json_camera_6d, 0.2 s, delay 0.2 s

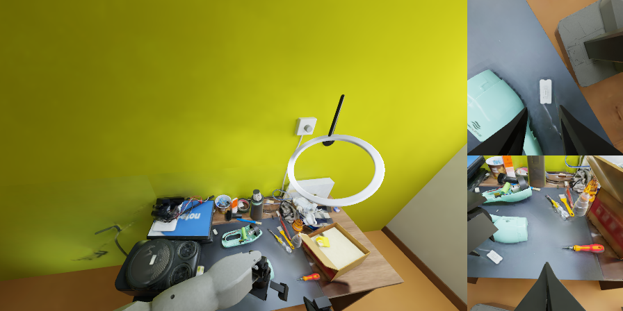R 260 526 539, -14 -6 99, 99 -10 13, 0. L 114 557 621, 16 86 48, -43 50 -75, 37. Base. Camera 870, 0 -83 -56
{"right": {"position": [0.260, 0.526, 0.539], "rotation": [-0.089, -0.994, -0.070, 0.986, -0.098, 0.131], "gripper": 0.000}, "left": {"position": [0.114, 0.557, 0.621], "rotation": [0.888, 0.092, -0.450, -0.432, 0.499, -0.752], "gripper": 0.037}, "base": [0.000, 0.000, 0.000]}

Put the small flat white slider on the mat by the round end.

{"right": {"position": [0.260, 0.526, 0.540], "rotation": [-0.089, -0.994, -0.070, 0.987, -0.097, 0.131], "gripper": 0.000}, "left": {"position": [0.113, 0.571, 0.637], "rotation": [0.894, 0.090, -0.439, -0.420, 0.513, -0.749], "gripper": 0.037}, "base": [0.000, 0.000, 0.000]}
